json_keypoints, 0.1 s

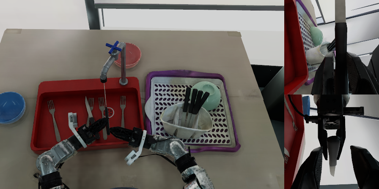R 334 48 137, 27 96 11, -20 -6 98, 37. L 369 74 143, 63 -78 7, -20 -8 98, 16. Camera 12 2 885, 52 -6 -85, -3 -100 6
{"right": {"points": [302.0, -67.3, 123.2, 339.6, 49.4, 108.8, 328.3, 45.8, 164.9]}, "left": {"points": [294.0, 167.0, 134.8, 365.7, 72.5, 160.4, 373.0, 75.5, 125.1]}}

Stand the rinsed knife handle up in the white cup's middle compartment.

{"right": {"points": [304.1, -58.9, 123.4, 342.9, 57.4, 109.4, 331.0, 53.8, 165.7]}, "left": {"points": [294.1, 167.3, 135.0, 367.4, 73.4, 152.7, 371.4, 75.0, 133.2]}}
